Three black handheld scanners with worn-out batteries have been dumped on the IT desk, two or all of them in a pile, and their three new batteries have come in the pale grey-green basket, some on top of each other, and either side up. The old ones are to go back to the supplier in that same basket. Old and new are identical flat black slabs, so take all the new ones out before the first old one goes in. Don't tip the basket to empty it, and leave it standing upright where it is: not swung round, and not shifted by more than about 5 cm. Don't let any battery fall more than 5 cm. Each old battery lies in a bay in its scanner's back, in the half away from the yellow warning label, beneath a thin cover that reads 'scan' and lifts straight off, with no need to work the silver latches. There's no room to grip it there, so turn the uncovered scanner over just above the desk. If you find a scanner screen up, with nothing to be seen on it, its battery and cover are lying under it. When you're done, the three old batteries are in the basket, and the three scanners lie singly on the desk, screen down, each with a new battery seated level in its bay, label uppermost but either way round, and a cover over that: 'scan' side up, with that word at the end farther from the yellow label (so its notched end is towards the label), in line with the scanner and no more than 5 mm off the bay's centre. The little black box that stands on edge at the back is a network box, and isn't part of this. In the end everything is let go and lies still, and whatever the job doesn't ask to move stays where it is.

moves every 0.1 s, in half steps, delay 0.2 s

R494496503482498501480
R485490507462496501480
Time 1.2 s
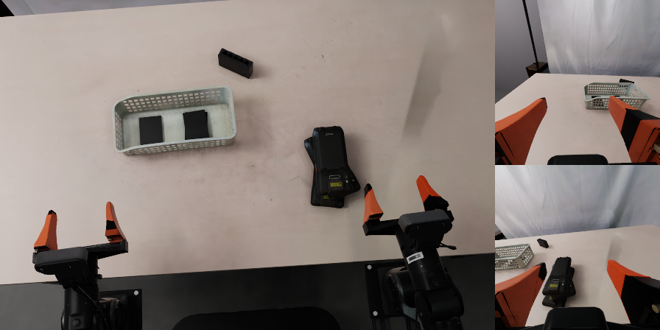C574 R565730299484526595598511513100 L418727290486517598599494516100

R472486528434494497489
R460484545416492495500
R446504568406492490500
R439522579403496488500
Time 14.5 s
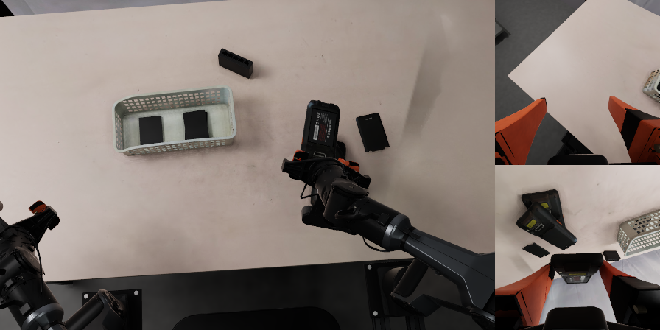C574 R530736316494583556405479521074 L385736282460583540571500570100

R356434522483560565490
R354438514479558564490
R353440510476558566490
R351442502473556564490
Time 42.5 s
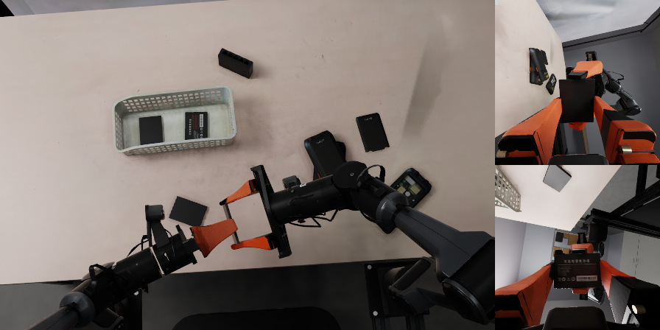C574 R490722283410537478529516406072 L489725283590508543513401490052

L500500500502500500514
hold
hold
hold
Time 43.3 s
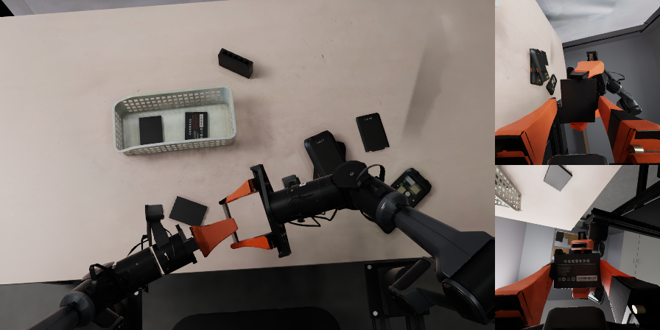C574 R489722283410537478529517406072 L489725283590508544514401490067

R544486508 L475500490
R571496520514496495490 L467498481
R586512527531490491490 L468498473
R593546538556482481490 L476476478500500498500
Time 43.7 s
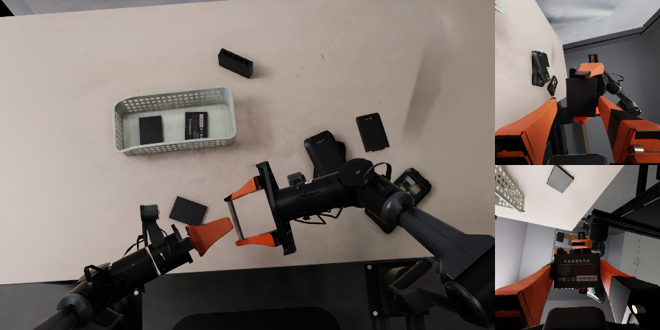C574 R493721285410537479529517406072 L487725283589508545514401490067

R595572546575476472490 L486456481502496498500
R598586548585468465490 L481428510508480503500
R604590551588464461490 L470410542515462509500
R614586552586458459490 L439440585520442528500
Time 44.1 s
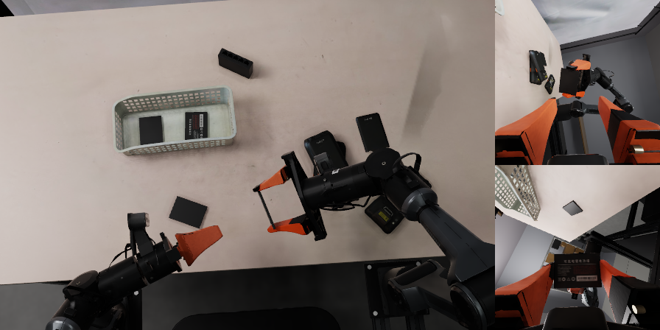C574 R507727292416552485540540417072 L483720279589506545512402488067

R620582550582452457490 L408478617521430540500
R627574545576446452490 L381518625517426558500
R631570541572442450490 L370528614514430567500
R638564535565436447490 L360540597504436575500
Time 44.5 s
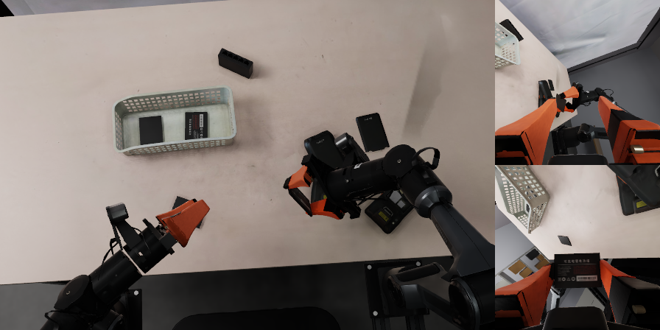C574 R527741300435576497569558458072 L471712295567512573536408482067

R642558532561432447490 L353548580495440580500
R646550526553428444490 L345556555481448583500
R647546520547426444490 L340560537473454586500
R647538514539422441490 L356554514466464575500
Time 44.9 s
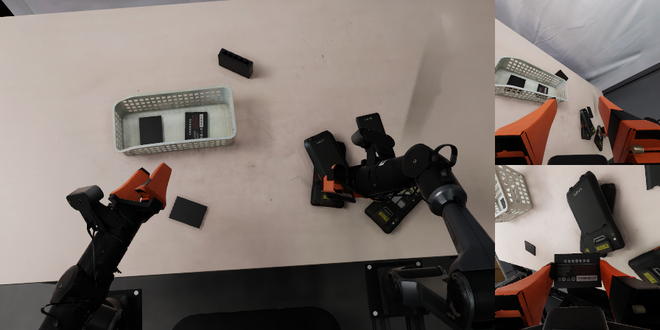C574 R548750304457590505590543505072 L448719308530533590572431501067

R602524508525444460490 L390546495463480557500
R602520504521444460490 L392554477451486554500
R604526501518440457490 L401562454438500551500
R619534498516430451490 L405570436425508552500
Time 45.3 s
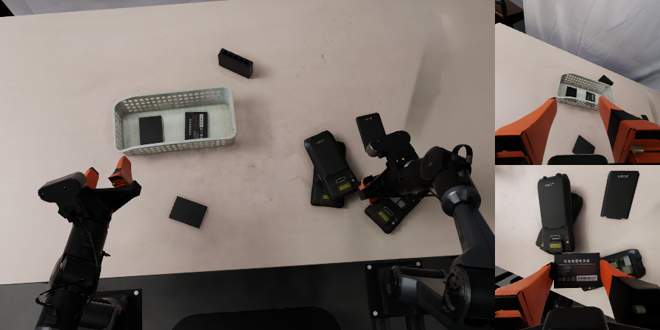C574 R566754305477597510590517541072 L427727309499555583591465524067

R593544498511446461490 L439556435435518537500
R558552499506464476490 L463540443446518522500
R528540500503482488490 L483520464469512509500
R514522501502492494490 L496506482484506503500
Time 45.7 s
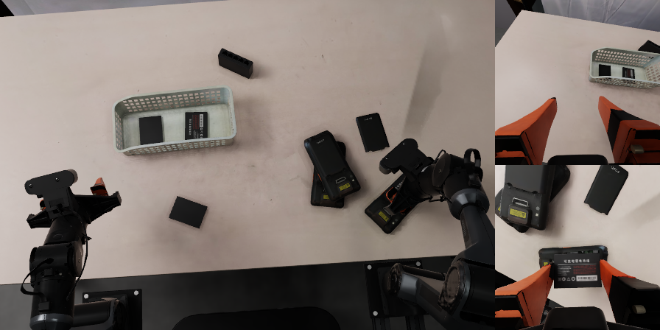C574 R581760305495599513574495567072 L414736300486579560597498525067

R508510501 L499500494
R506508499 L498496496
R504508496 L498496498
R504508496 L498496498
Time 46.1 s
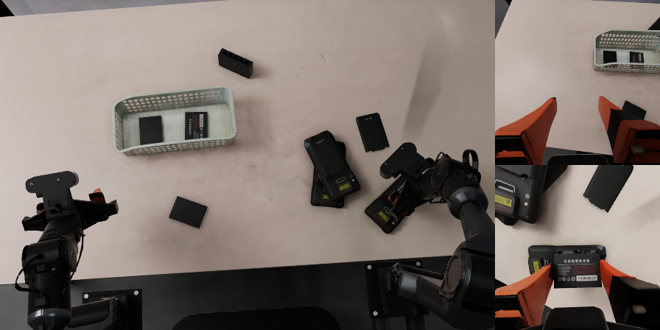C574 R582762305496599514573493568072 L413737298487582555598501522067

R504506498
R502504498
hold
hold
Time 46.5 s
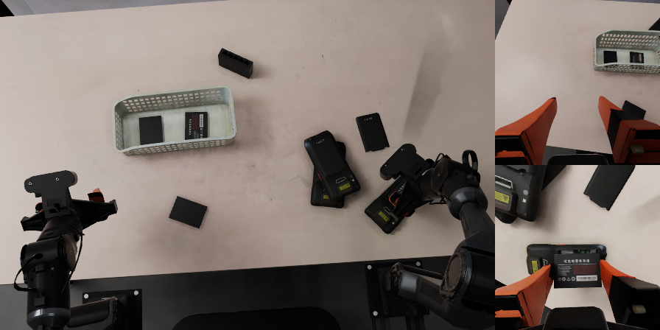C574 R582763305496599514572493569072 L413737298487583555598501522067

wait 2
R506508502500502502490
R512516505
R509514507
R503508506
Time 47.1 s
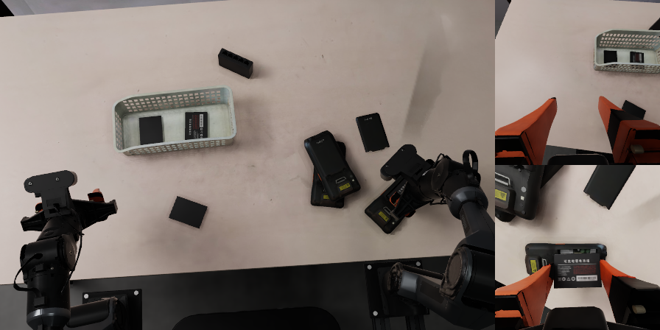C574 R584764305497599513572493569072 L413737298487583554597501522067

R498502504
hold
R496504502
R496508502
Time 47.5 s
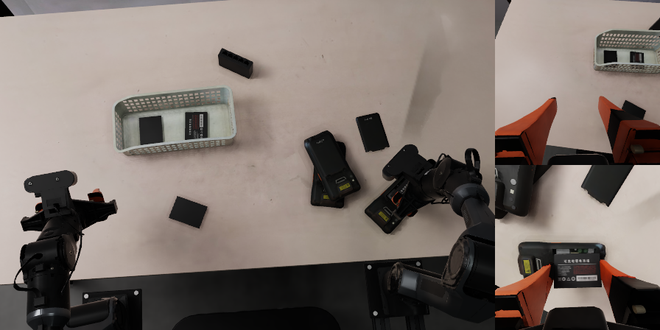C574 R584766305497599513571493570072 L413737298487583554597501522067

R498512502
R498514502
R498510500
R498504500
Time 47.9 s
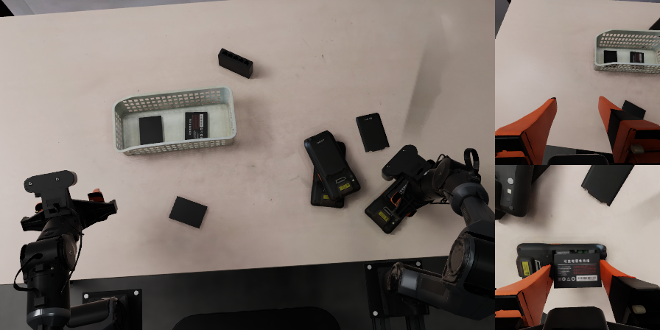C574 R584767305496599514572493569072 L413737298487583554597501522067

hold
hold
hold
hold
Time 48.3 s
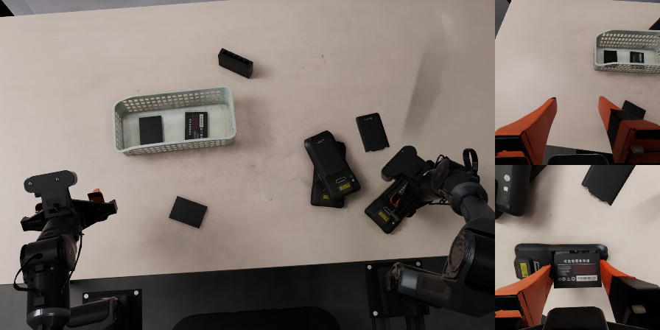C574 R584768305496599514572493569072 L413737298487583554597501522067

R494500501
R490500501
R488500501
R486500501
R490500501
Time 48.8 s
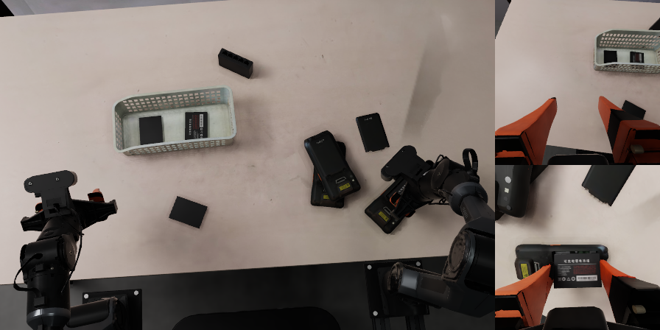C574 R583768305496599514572493569072 L413737298487583554597501522067

R494498501
R496498502
R496498502
R496498502
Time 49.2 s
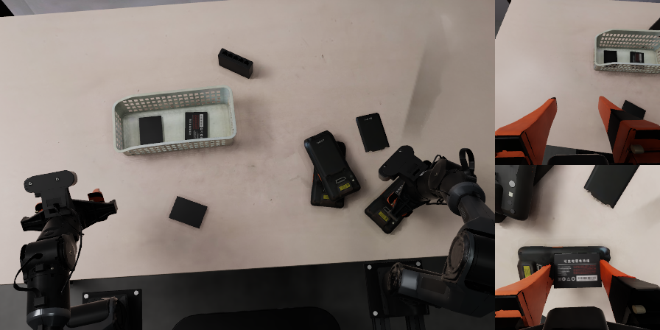C574 R583768305496599514572494569072 L413737298487583554597501522067

hold
R498498500500500500514
R500498500500500500511
R500498500500500500508
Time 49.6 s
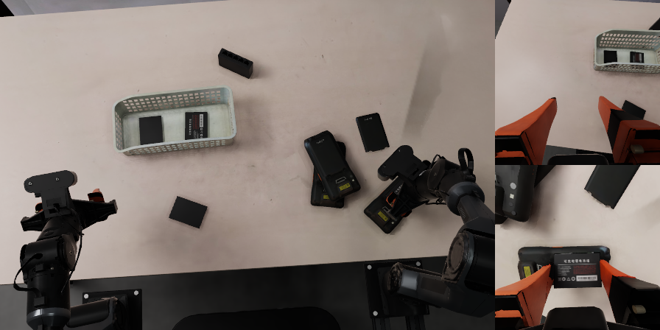C574 R582768305496599514572494569073 L413737298487583554597501522067

hold
hold
hold
R500484500500500500511
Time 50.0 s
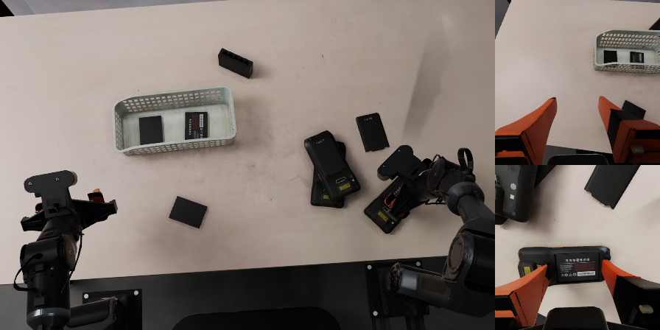C574 R582768305496599514573494569082 L413737298487583554597501522067

R500472500500500500511
R500462500500500500506
R500462500
R500474500
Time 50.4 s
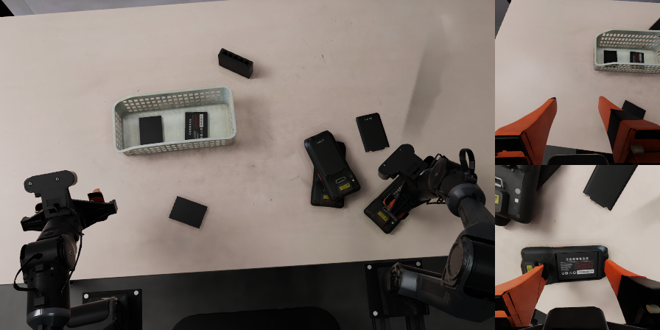C574 R582765306496599514573493568092 L413737298487583554597501522067

R502486500
R502494500
hold
hold
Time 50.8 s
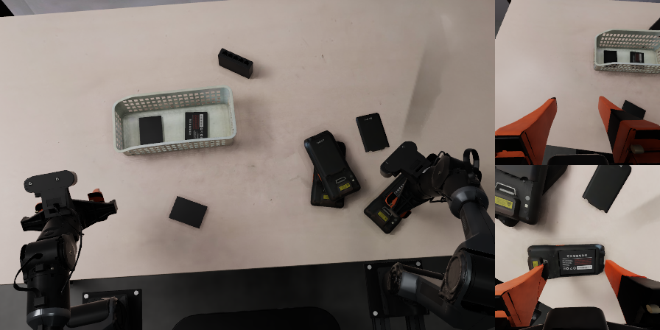C574 R582762305495599514573494568092 L413737298487583554597501522067

R502498502
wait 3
R485494513498504502500
R470488528494510503500
R432480547490520505500
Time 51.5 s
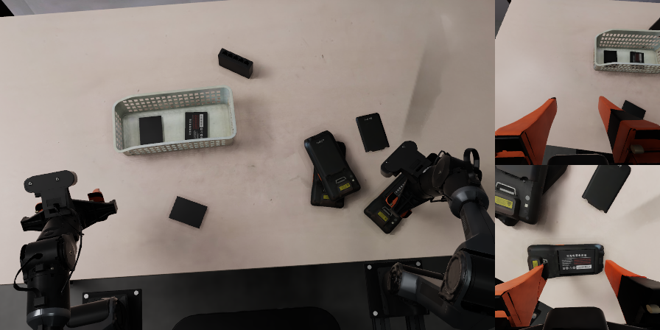C574 R581761306496599514573493568092 L413737298487583554597501522067

R405476558483528507500
R377476554482534504500
R364476547480538500500
R359488529482538497500
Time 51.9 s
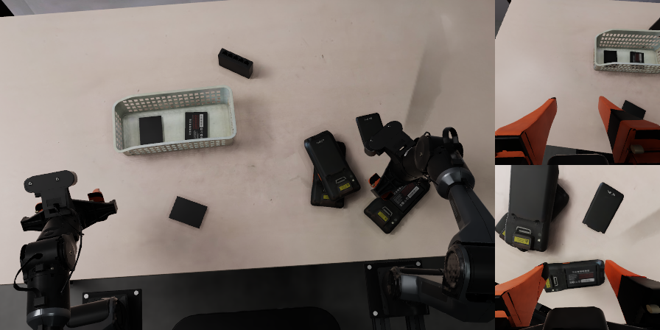C574 R568756316494599510580499560092 L413737298487583554597501522067

R362496515482536495500
R401522504488528495500
R440542499492518495500
R478540496494510496500
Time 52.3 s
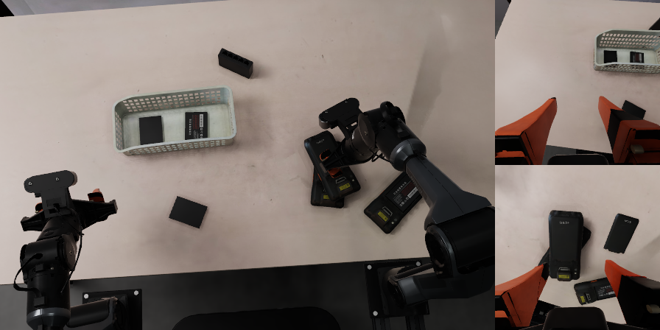C574 R545753321497600503590501544092 L413737298487583554597501522067

R492526501
R498516502
R500512502
R500510502
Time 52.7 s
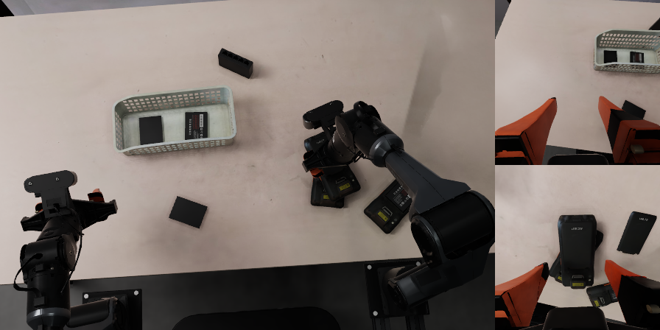C574 R542757320499600500592500540092 L413737298487583554597501522067

R500510502
R500508500
R500506500
hold
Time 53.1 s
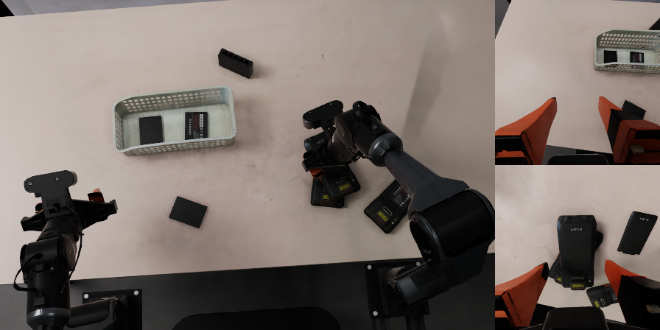C574 R542758321500600500592500540092 L413737298487583554597501522067

hold
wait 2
R500516498
R502530498
R502542498
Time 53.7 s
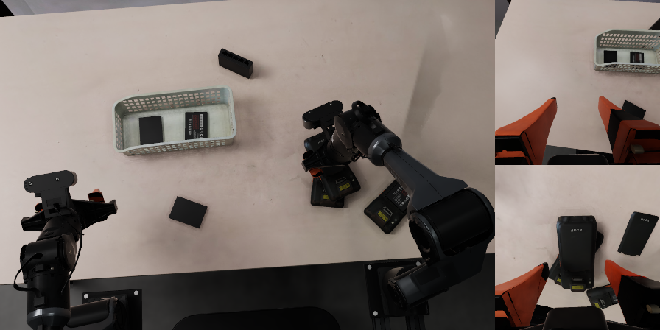C574 R542759321500600500592500540092 L413737298487583554597501522067

R500544500
R500536502
R498526502
R498512502
